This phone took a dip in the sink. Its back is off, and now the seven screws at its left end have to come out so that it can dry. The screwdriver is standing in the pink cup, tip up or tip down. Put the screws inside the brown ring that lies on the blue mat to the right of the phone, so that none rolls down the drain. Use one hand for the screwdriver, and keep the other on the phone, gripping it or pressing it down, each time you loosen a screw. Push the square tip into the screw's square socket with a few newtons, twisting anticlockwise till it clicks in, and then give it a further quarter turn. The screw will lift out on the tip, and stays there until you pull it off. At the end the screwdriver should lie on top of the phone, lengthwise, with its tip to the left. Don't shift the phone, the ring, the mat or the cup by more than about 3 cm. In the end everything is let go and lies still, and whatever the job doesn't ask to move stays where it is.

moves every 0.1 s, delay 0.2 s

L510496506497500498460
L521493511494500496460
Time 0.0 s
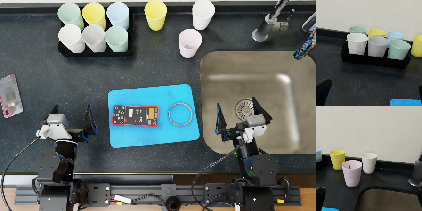C575 R548673299483499599598494517096 L434683301503512599600493498097

L528488517492498495471
L526477520494493493489
L524474522495490493495
L510478516498489493500
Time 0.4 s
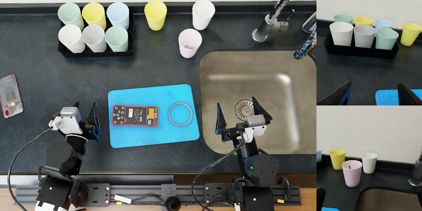C575 R548673299483499599598494517096 L443685304511521597599492491052

L512478517499489493500
L520478519498491493500
L531477524497493493500
L520480518499493493500
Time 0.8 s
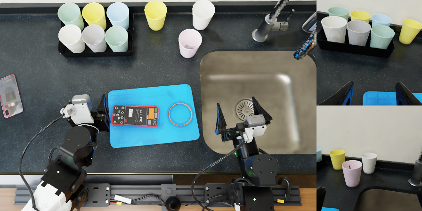C575 R548673299483499599598494517096 L452683309507532595599488497047

L520482517499493494500
L526484519498493494500
L535484523496494494500
L523487517498495495500
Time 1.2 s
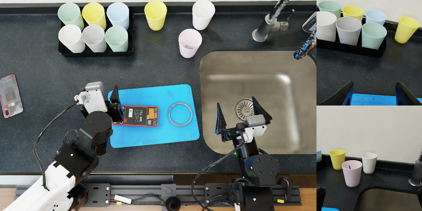C575 R548673299483499599598494517096 L461681315504539592599486501047

L524486517500494495500
L529489519498494496500
L538491523497495497500
L526489517499495496500
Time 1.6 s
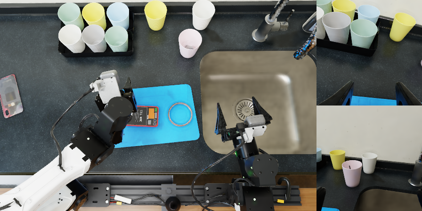C575 R548673299483499599598494517096 L469681319502544590599485505047

L526490517500495497500
L530491519499495498500
L538494523498495499500
L527494517500496498500
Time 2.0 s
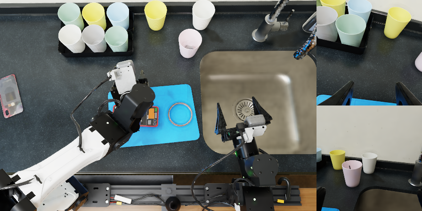C575 R548673299483499599598494517096 L480682325499551586599487508047

L527493517501496498500
L531495519501495499500
L540497523500496500500
L528497516501496500500
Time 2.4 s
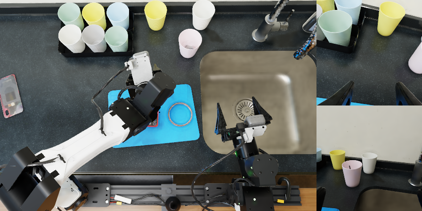C575 R548673299483499599598494517096 L489683331497555584599489511047

L527496516502496500500
L531496519502496501500
L539499523502496502500
L527499515502497502500
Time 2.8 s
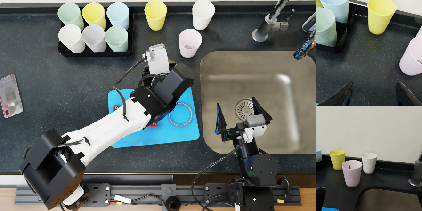C575 R548673299483499599598494517096 L499685336494557582599492513047

L527498515503497502500
L528496517504497502500
L531497518504497502500
L526501514503497503500
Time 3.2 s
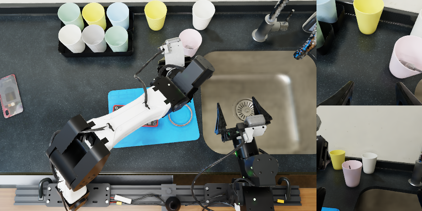C575 R548673299483499599598494517096 L507688340491559581599496514047

L519498510503497501500
L516495510504497500500
L515494508504498501500
L515496508504498501500
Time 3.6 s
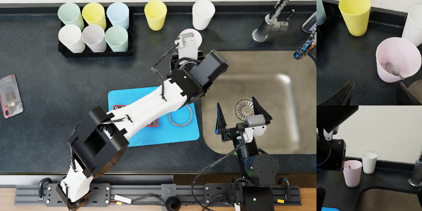C575 R548673299483499599598494517096 L516689345488558581599500515047

L514498506503498501500
L513498505503498501500
L512497505504498501500
L512496505504498501500
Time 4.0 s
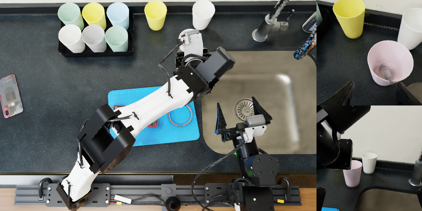C575 R548673299483499599598494517096 L519689347487557581599501515047

L511497505503499501500
L508497503503499501500
L506497502503499501500
L505497501503499501500
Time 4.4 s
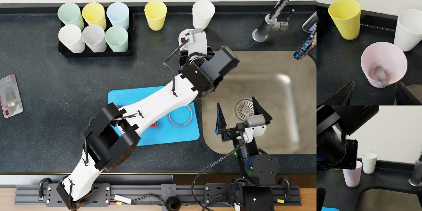C575 R548673299483499599598494517096 L521689349487556581599501515047

L505497501
L505497501
L505497501
L504498501
L502499501
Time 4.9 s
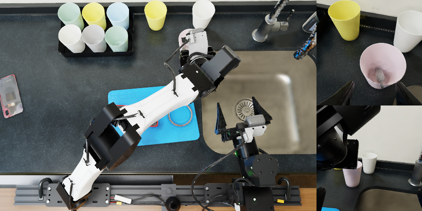C575 R548673299483499599598494517096 L522689349486556582599501516047

hold
hold
hold
hold
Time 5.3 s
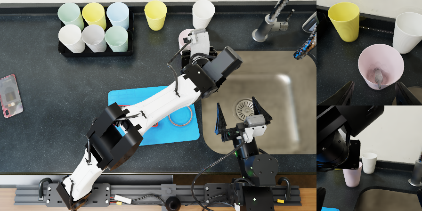C575 R548673299483499599598494517096 L523689349485554583599502516047

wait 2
L503507500500504500487
L505513501501506500487
L503521498499508502494
L499520495497508504500
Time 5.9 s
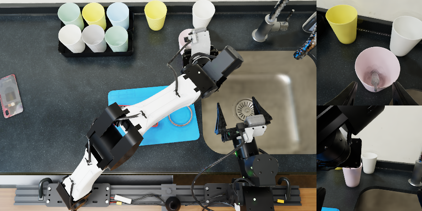C575 R548673299483499599598494517096 L524688350487552584599498516037

L498515498497506503500
L498509502497504502500
L497507504497503501500
L496509506498502500500
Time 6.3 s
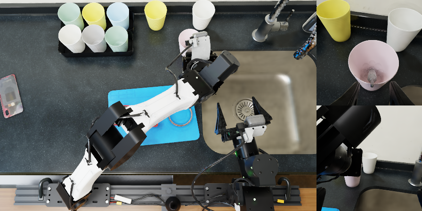C575 R548673299483499599598494517096 L525693350491551585599501511034

L497509506
L497511506497502501500
L495513507497501501500
L495510507
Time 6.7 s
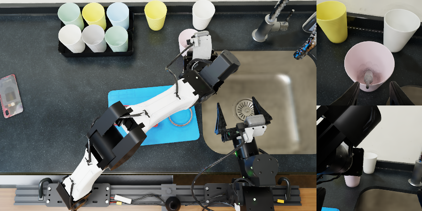C575 R548673299483499599598494517096 L526693351492551586600500509034

L494506507
L495502507
L495502506
L496502506
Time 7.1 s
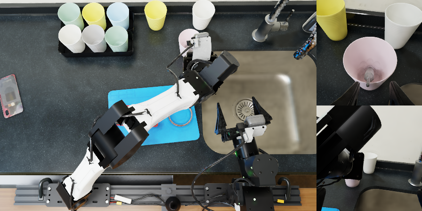C575 R548673299483499599598494517096 L526696351492552585600502508034

L495502506
L496502505
L498502502
hold
hold
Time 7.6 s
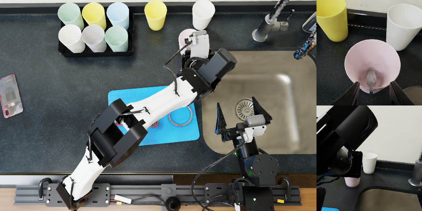C575 R548673299483499599598494517096 L525696353492553585600501509034

hold
hold
L499501499500500501466
L499501499500500501466
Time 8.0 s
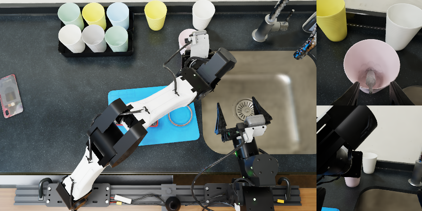C575 R548673299483499599598494517096 L525696353493553584600501508034

L499501499500500501489
hold
hold
hold
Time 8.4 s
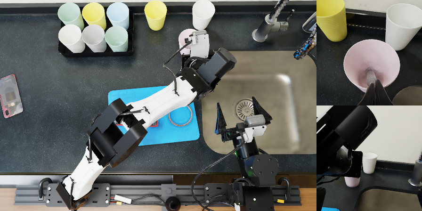C575 R548673299483499599598494517096 L525696353493553584600501508003

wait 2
R494498502495496505460 L499497501497500500498
R487496503490493511460 L499493502495500500498
R482493504486490515470 L500481508490500498498
R479487503486489518487 L502472514487500496498
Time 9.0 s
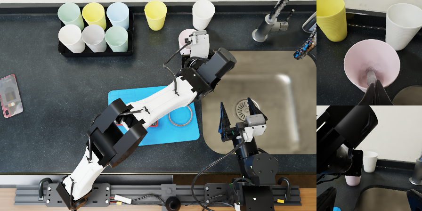C575 R548674300482502598598497518065 L525696352492554584600503508003

R478486503486489519494 L504460515491499492498
R477488503486489519500 L506453511497499491498
R481489502490492515500 L507462505499499492498
R481489501489492515500 L507462502500499494498
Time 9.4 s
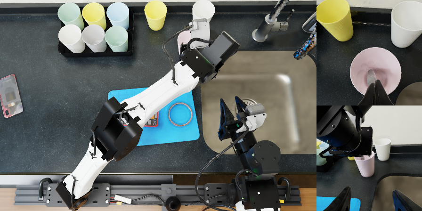C575 R544674301474514595596513524044 L523690354489564576599508507003

R481489501488492515500 L505462500500499495498
R483488502490493513500 L505467500501499495498
R483489502490493513500 L500463496502499492498
R482490502488494513500 L494462492501499490498
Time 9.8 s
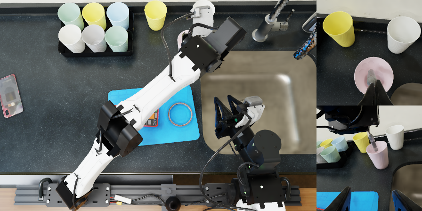C575 R539673302464524590590533528044 L524676355491567574600506507003

R483490502489494513500 L490462489499499490498
R483490502489494513500 L482462479500499487498
R483491502489495513500 L474460473502498484498
R483491502488495513500 L466463467501498484498
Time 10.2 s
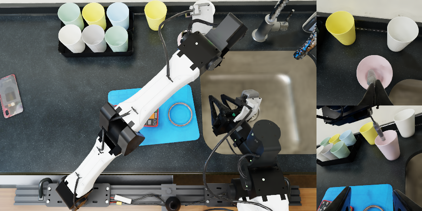C575 R536673303457531585585545527044 L523674353492569572600505507003

R483491502488495513500 L465470468501498484498
R483490503487495513500 L467482469500498485498
R482490502487495512500 L469491468498498486498
R482490502487495512500 L471493468497498486498
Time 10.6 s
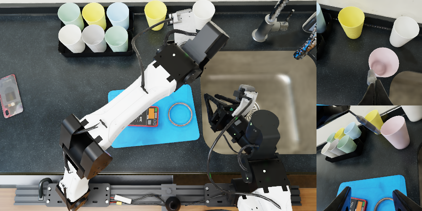C575 R532673304451537579579558522044 L514667344500569572599493507003

R482491502488496512500 L471492468498498485498
R482491503488496512500 L471491470499499485498
R482492502487497512500 L471491469499499485498
R483491502486497512500 L472493469498499485498
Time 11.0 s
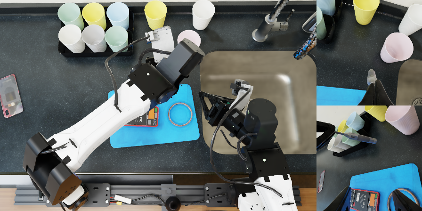C575 R528674305444544570570570513044 L502671332506572569598483509003

R483491502487497511500 L474495469498499486498
R483491503487497511500 L474496470498499485498
R482492502486497511500 L474497470498499485498
R483491502486497511500 L476497471498499486498
